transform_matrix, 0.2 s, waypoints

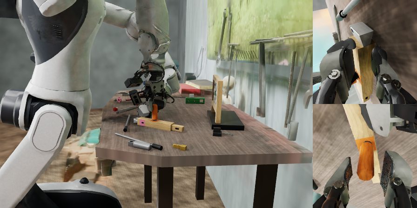R 313 -88 73, -1 0 -100, 75 66 -1, 40. L 277 -35 23, -54 -68 -50, 30 39 -87, 18. Camera 214 -1083 336, 10 97 -24, 99 -11 0
right matrix: -0.662 0.750 -0.009 0.313 0.750 0.662 0.003 -0.088 0.008 -0.005 -1.000 0.073; gripper: 0.040
left matrix: -0.788 0.304 -0.536 0.277 0.616 0.391 -0.684 -0.035 0.002 -0.868 -0.496 0.023; gripper: 0.018

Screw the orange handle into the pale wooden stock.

right matrix: -0.923 0.384 0.001 0.315 0.384 0.923 -0.002 -0.087 -0.002 -0.001 -1.000 0.073
left matrix: -0.794 0.298 -0.529 0.276 0.608 0.399 -0.687 -0.035 0.006 -0.867 -0.498 0.021
